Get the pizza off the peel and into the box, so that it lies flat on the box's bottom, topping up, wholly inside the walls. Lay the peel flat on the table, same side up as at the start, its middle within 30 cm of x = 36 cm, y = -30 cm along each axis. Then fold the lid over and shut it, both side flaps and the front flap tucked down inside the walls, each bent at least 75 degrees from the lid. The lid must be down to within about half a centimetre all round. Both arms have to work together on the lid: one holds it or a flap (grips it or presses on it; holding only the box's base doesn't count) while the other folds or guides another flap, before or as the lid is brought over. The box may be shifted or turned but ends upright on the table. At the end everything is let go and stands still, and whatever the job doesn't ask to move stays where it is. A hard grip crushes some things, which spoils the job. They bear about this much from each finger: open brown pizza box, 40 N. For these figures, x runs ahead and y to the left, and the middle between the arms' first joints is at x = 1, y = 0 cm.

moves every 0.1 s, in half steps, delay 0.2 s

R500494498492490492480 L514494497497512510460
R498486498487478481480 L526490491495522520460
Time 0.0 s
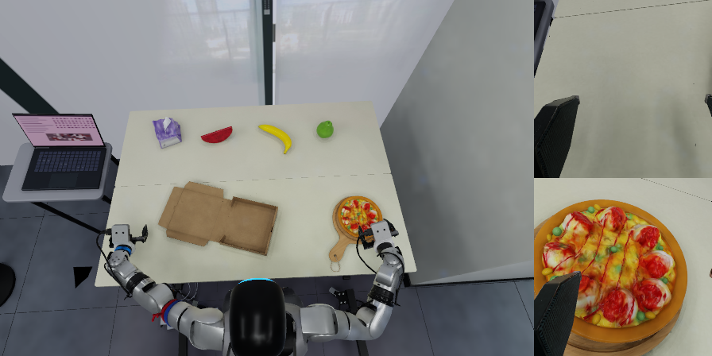C564 R588744323494550586594474521082e569724245 L375749324489550586599513506082e419717261

R498484496478464469489 L548476493496538530460
R498486492472456462500 L562466497498548536479
R500490492468452458500 L566464494496554542492
R501494490468452458500 L566464494496554544500
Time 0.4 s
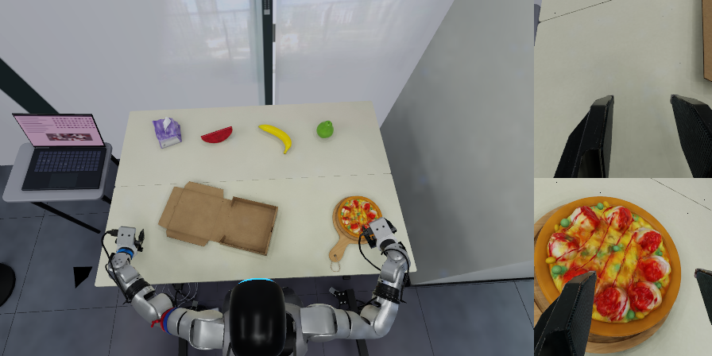C564 R587740323488558580585465538062e572718247 L380750321495555584596526489034e418721253

R503502488466452458500 L565470489496554544500
R503508486466452458500 L563478487496554546500
R505516484466452456500 L561482487496554546500
R507522482464452456500 L559486485496554546500
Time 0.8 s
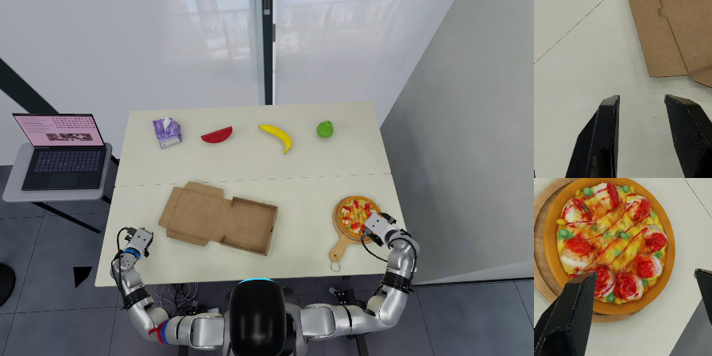C564 R587737322483573566562456565062e574709253 L391747318507559580581544461030e417720246

R509530482462452454500 L559492485494552546500
R511534481462452454500 L557498483494552546500
R511544479463452452500 L557502483494552546500
R509550478462452454500 L555506483494552544500
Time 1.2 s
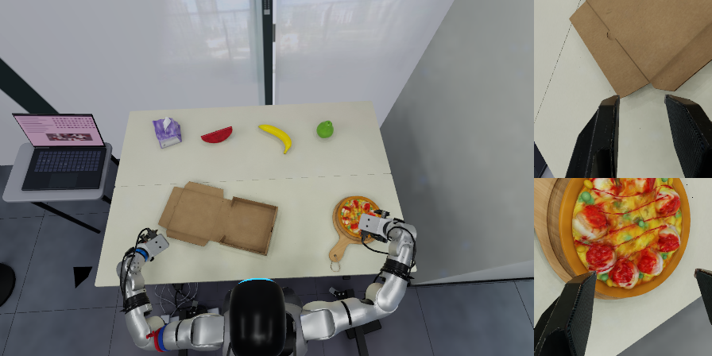C564 R586738322487588545521458588062e573705261 L403746315516568572543560433030e416717240

R509544482470462462500 L557510483494552546500
R509534486477472473500 L555516483494552546500
R507520490487486485500 L541514488494540536500
R504510496494496494500 L526510491497528526500
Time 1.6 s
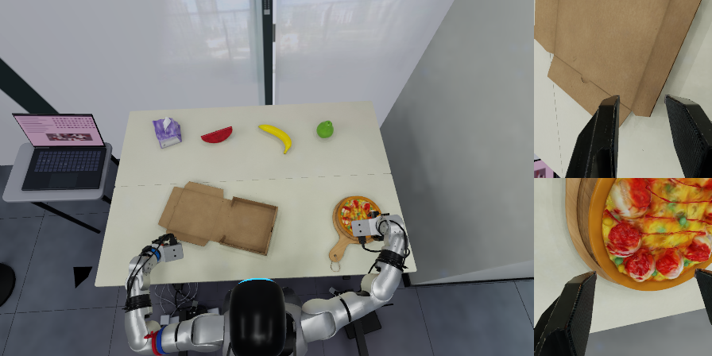C564 R587744320500596526487474596062e571704267 L414749311519577561501562422030e415714239

R504504498e500488500 L510502497499512514500
Re500488500 L500496502502504506500
L492494504
L490494503
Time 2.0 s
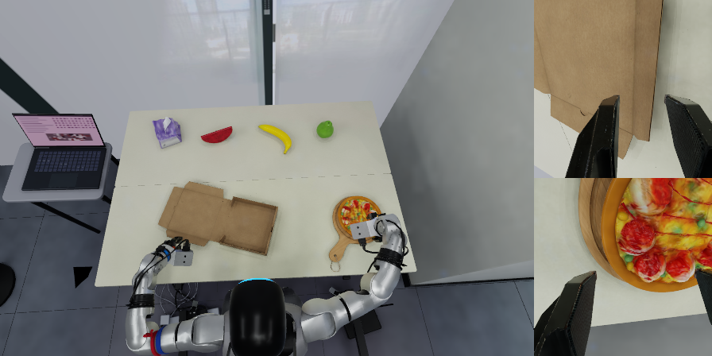C564 R588746319504597523481479596062e570704268 L420752309518581555478558421030e414713239

L490492503504494500500
L490492503504494500500
L492492504
L496494504
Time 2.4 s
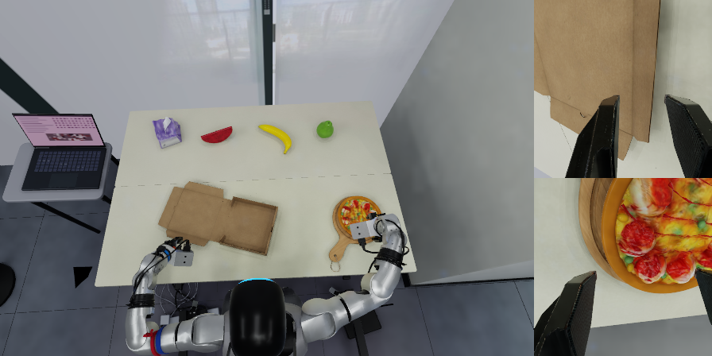C564 R588746319504597522481479596062e570703268 L420752309518582555478558421029e414713239

L496498502
hold
hold
hold
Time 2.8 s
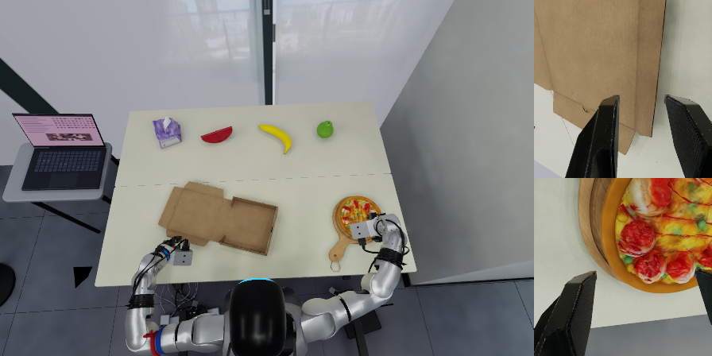C564 R588746319504597523481479596062e570703268 L419751310517581556479559422029e414713238

hold
R504522502500494500500 L504518502
R506540504498490500500 L508534504502498500500
R508538500496490498500 L506534504
R508538494496494498500 L504530506
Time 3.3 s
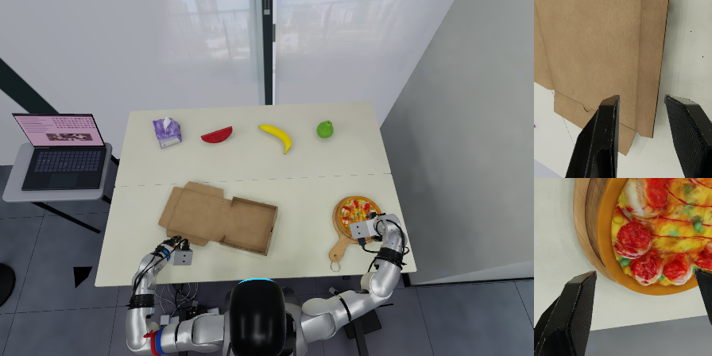C564 R588748320503597524481477595062e570704269 L419752310518580557480560422029e415713239

R506538494 L505524512
R502536498 L503526510
R502530496 L504524506
R502524496 L502520504
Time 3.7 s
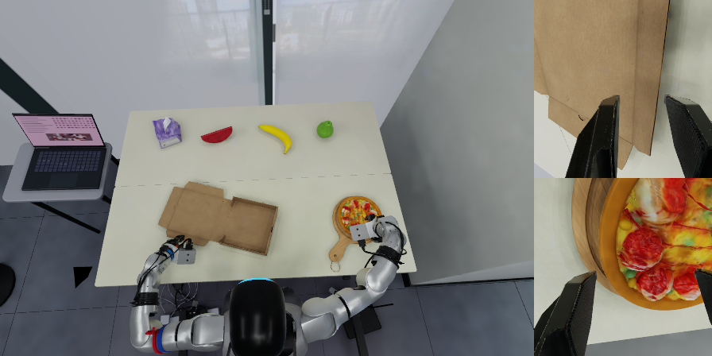C564 R589754320502597524478477595062e568706272 L420756312517579558480561423029e415716240

R500522496 L502518506
R500524496 L502518506
R500522498 L504518506
R500522496 L504518506
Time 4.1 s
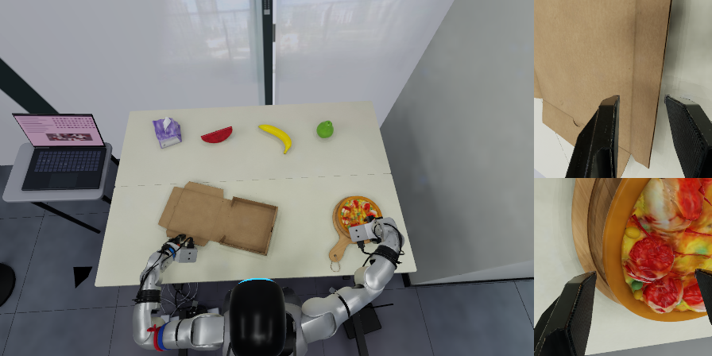C564 R589757320502597524478477595062e567707273 L420759314516580558481560423029e416718242

R500516494 L504512504
R498510496 L504508500
R498508494496498498460 L504502500500500500471
R498508496496496498460 L504502500500500500471
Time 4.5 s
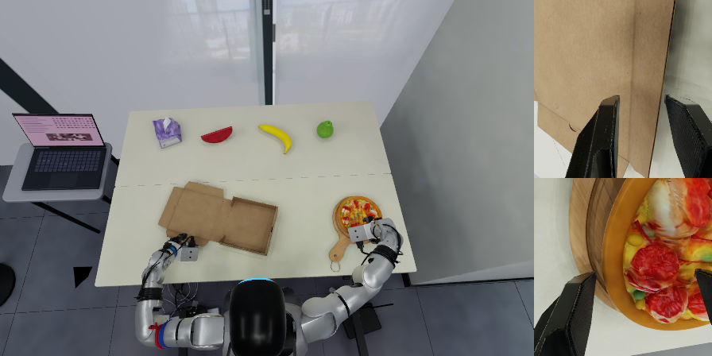C564 R589759320502597524478477595062e567707274 L421762315516580558481560422029e416720243

R498508494496498498460 L504500500500502500486
R499512490492498500460
R499512488492498500460
R501510488492498500460
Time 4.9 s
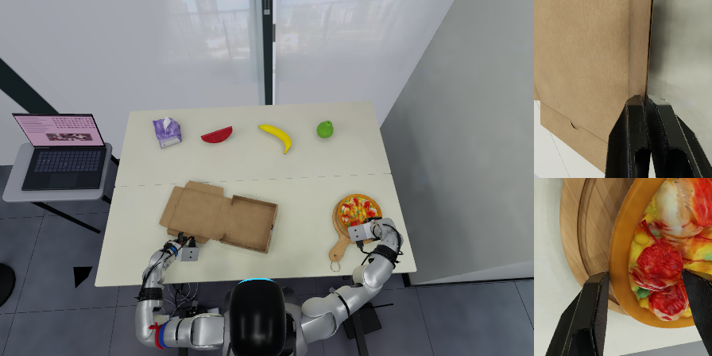C564 R589759321502596526478475594046e567707274 L421762315516580558481560423003e416720243

R501510490494498498490
R501508490494498498490
R501508490
R498508492
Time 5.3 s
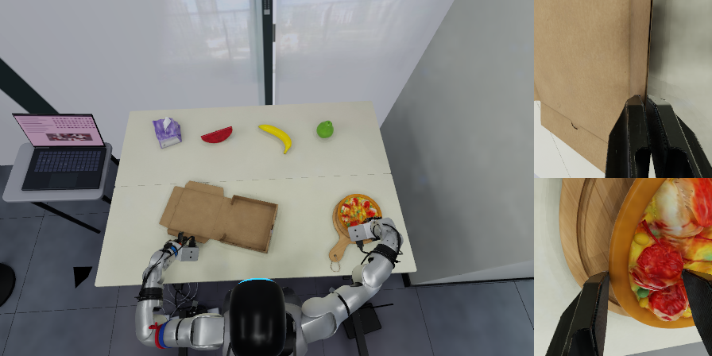C564 R589759322502596526477475594045e566707274 L421762315516580558481560423003e416720243

R498506492
R500506492
R500508492
R498508492
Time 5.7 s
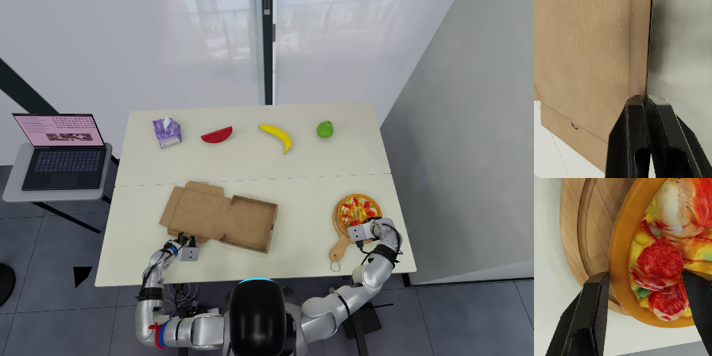C564 R589759322503597526477475594045e567707274 L421762315516580558481560423003e416720243

R498506492
R498506492
R498508492
R500508492
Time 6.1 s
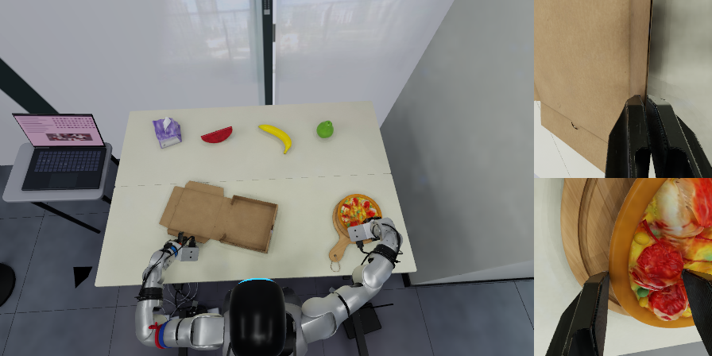C564 R589759321503597526476475594045e567707274 L421762315516580558481560423003e416720243

R500508492
R498506494
R498500494 L504492498484502503498
R500494494 L506484498470504508498
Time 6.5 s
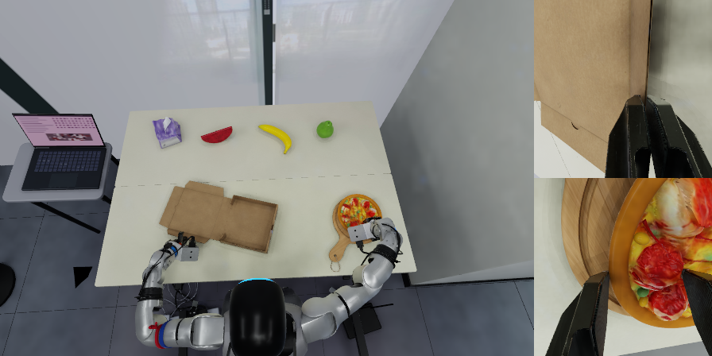C564 R589759321503597526476476594045e567707274 L421762315516580558480560423003e416719244

R500488494 L510486493459504510499
R502482494 L511492487457504510499
R502476498 L511496481457506510499
R502474502 L511498481461506510499
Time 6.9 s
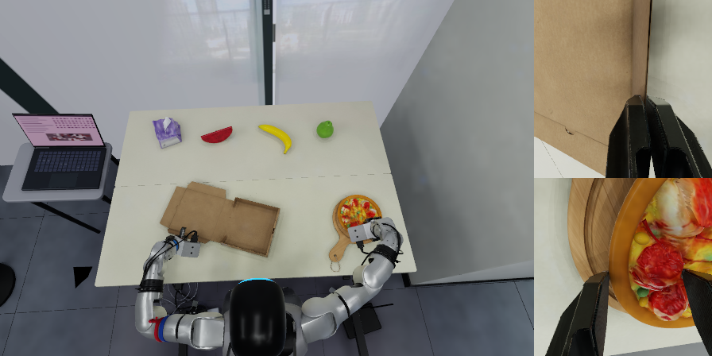C564 R589758320503597523476478595045e567707274 L422759314513590542474544414003e416717249

R502476506 L509502484472504506499
R501474510508502502490 L511502489476504507499
R501472514510504503490 L510500493474504507499e506484532
R501470516510502503490 L512498497476504507499e506480534
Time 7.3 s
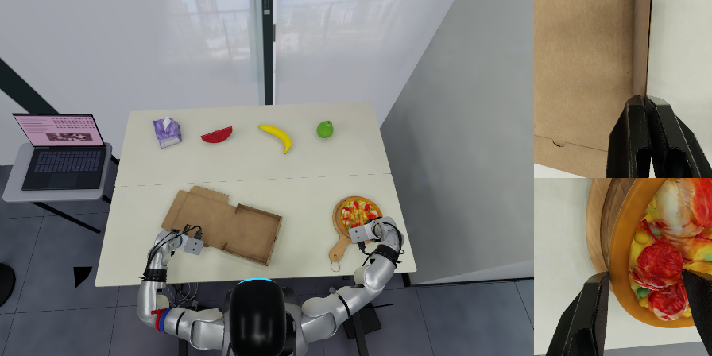C564 R589756318504598519475483595045e567706273 L424759311508598520469522408003e417716256

R499472520512502505490 L510504493470504508499
R499476522514502505490 L513506491463504512499
R499480520514502503490 L508502496476502509499
R499480522514502503490 L502504494486500503499
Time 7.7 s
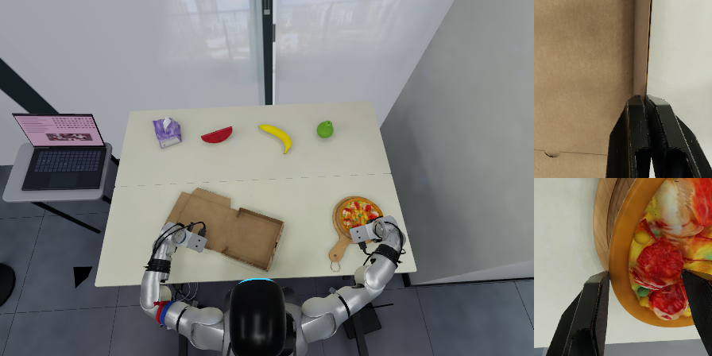C564 R590755317504599517475485596045e567706273 L426758311503600504465504407003e419713262

R497478524514502503490 L502506496
R497478524514504505490 L504498504
R497484518512502503490 L506496508
R497488514510502503490 L506496508
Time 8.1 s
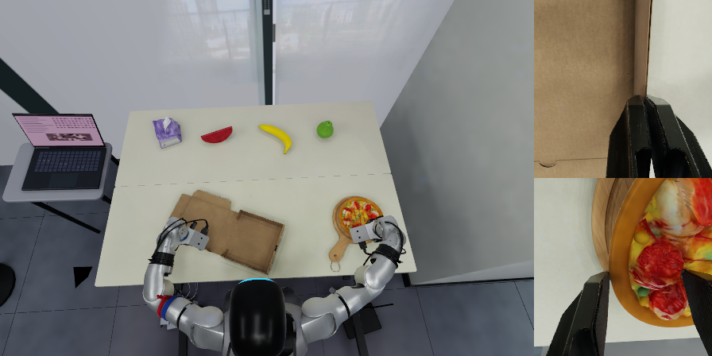C564 R590754318504598518475484596045e567705273 L425759309500600494465494407002e420712266

R498494508 L506496508
R500498504 L504498506
L502498502
hold
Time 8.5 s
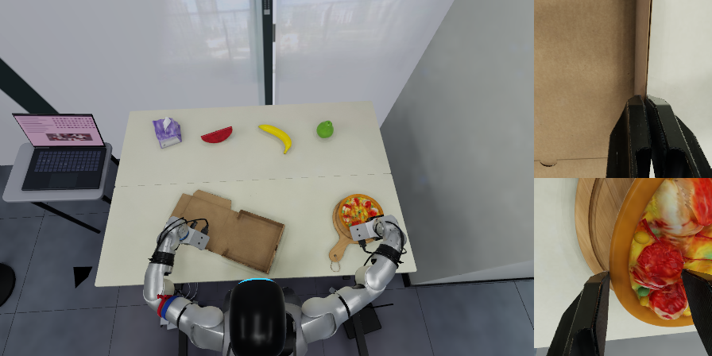C564 R589753320502597522476479595045e568705273 L426759310500600494464495407002e421712266

hold
hold
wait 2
R484484495500498500490 L500500500500500500514
R468466492500496500490 L500500500500500500513
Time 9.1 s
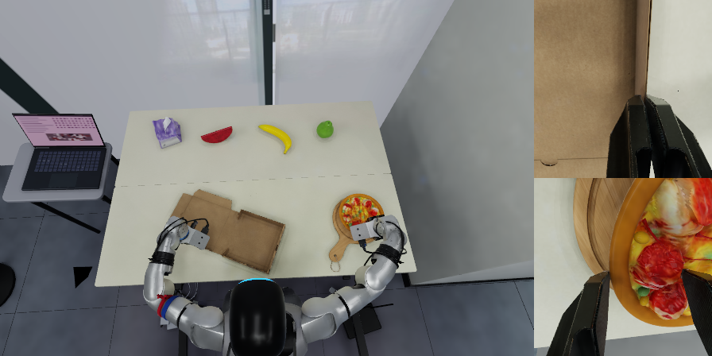C564 R589753320502597523477478595045e568705273 L426758310500600495464495407002e421712267

R438460497504492502490 L500500500500498500509
R416464502508490504490
R416474498506492504490 Le496478500
R412478497506494504490 L500504500e496476502
